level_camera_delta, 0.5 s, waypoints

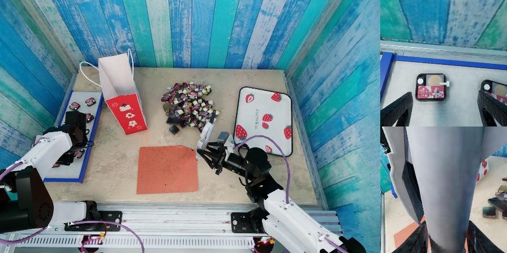R 53 646 264, -87 11 48, 49 23 84, 32. L -502 744 276, -75 66 -2, -8 -6 100, 61. Camera 839, 1 88 47, 100 -2 0

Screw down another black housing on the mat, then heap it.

R500500500500500500468 L495551480492498505501
